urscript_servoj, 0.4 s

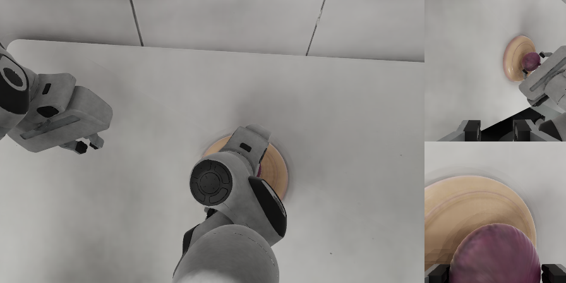R joints 83 37 -46 -140 8 175 21, 457 -13 67, 38 -22 -90, 79 -43 43, 76. L joints 1 3 14 -134 -33 110 79, 435 272 224, -21 -57 -79, 7 -82 57, 28. Camera 149 32 1015, 36 2 -93, 7 -100 0
servoj([1.4466, 0.6538, -0.7952, -2.4391, 0.1395, 3.0518, 0.3661]) # right
rq_move(6) # right
servoj([0.0108, 0.0607, 0.2412, -2.3315, -0.5717, 1.9185, 1.3711]) # left
rq_move(164) # left

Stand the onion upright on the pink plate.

servoj([1.5715, 0.5897, -0.9049, -2.4770, 0.1290, 2.9863, 0.3694]) # right
rq_move(0) # right
rq_move(155) # left
